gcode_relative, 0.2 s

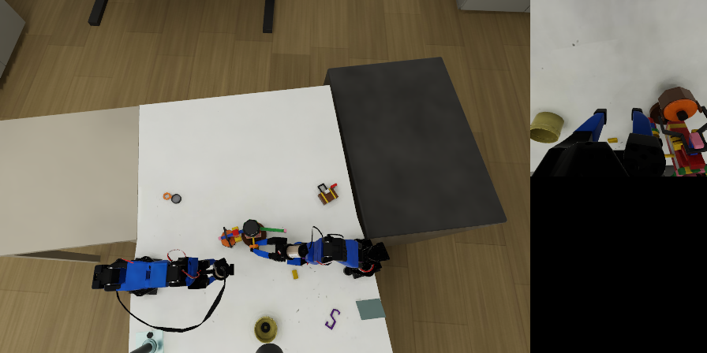R 43 -9 69, 17 98 -4, 99 -17 -1, 9. L 0 105 95, -2 -37 -93, 100 -6 1, 31. Camera -25 -43 894, 33 -1 -94, -8 -100 -1

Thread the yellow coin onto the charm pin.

T1 G91 G1 X5.1 Y1.6 Z2.7 A0.4 B-0.1 C-1.0 S0.0
